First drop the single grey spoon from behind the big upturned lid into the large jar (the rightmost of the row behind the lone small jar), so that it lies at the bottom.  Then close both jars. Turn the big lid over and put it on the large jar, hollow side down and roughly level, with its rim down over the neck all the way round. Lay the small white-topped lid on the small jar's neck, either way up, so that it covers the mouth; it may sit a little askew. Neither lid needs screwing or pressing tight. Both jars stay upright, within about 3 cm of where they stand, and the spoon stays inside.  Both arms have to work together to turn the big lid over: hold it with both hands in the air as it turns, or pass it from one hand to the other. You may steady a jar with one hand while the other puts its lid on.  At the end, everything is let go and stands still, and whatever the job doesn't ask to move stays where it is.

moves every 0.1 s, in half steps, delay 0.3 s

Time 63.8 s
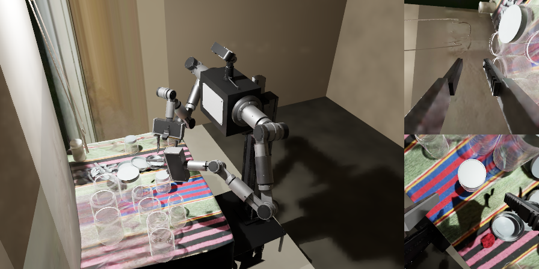C534 R454784622489593466406500533090e483770678 L440755568408520532519598493029e567767506 E500552

hold
hold
hold
hold
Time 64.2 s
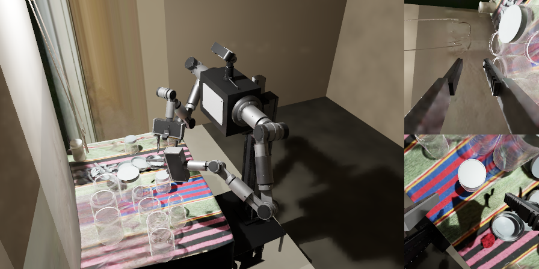C534 R454784622489593466406500533090e483770678 L440755568408520532519598493029e567767506 E500552

hold
hold
hold
hold
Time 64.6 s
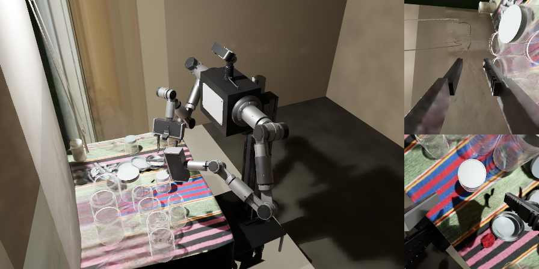C534 R454784622489593466406500533090e483770678 L440755568408520532519598493029e567767506 E500552

done
